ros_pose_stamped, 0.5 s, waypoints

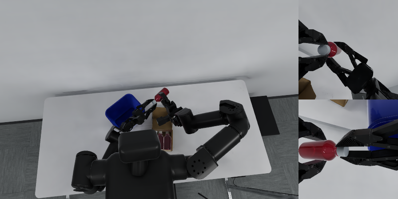R 463 -146 307, 81 39 -43, 39 19 90, 50. L 420 -93 312, 66 -74 -14, -71 -54 -46, 29. Camera -10 -43 1512, 35 -2 -94, -6 -100 0
right_pose: {position: {x: 0.4633, y: -0.1456, z: 0.3073}, orientation: {x: 0.450, y: 0.717, z: 0.452, w: 0.283}}
right_gripper: {position: 0.0498}
left_pose: {position: {x: 0.4199, y: -0.0925, z: 0.3121}, orientation: {x: 0.595, y: -0.466, z: 0.644, w: 0.119}}
left_gripper: {position: 0.0294}

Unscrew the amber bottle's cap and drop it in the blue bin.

right_pose: {position: {x: 0.4628, y: -0.1465, z: 0.3053}, orientation: {x: 0.451, y: 0.718, z: 0.449, w: 0.282}}
right_gripper: {position: 0.0073}
left_pose: {position: {x: 0.4141, y: -0.0868, z: 0.3141}, orientation: {x: 0.739, y: -0.138, z: 0.522, w: 0.403}}
left_gripper: {position: 0.0000}
